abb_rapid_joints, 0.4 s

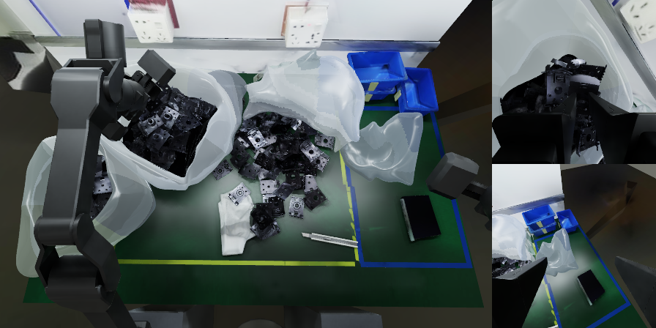R joints -25 69 79 -49 -1 0, 312 -374 302, 70 -31 -64, -41 -91 -1, 86. L joints 1 120 124 -64 0 -48, 510 235 214, 51 1 -86, 64 -67 37, 12. Camera 153 15 761, 35 0 -94, 1 -100 0
T_ROB_R: MoveAbsJ [-24.9,69.5,79.0,-49.4,-1.0,-0.3], vmax, fine, tool0;
T_ROB_R: g_MoveTo 86.0;
T_ROB_L: MoveAbsJ [0.6,119.5,124.3,-64.4,-0.1,-47.6], vmax, fine, tool0;
T_ROB_L: g_MoveTo 11.8;

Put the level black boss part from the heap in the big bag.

T_ROB_L: MoveAbsJ [0.7,118.5,121.2,-62.2,0.1,-47.9], vmax, fine, tool0;
T_ROB_L: g_MoveTo 0.0;
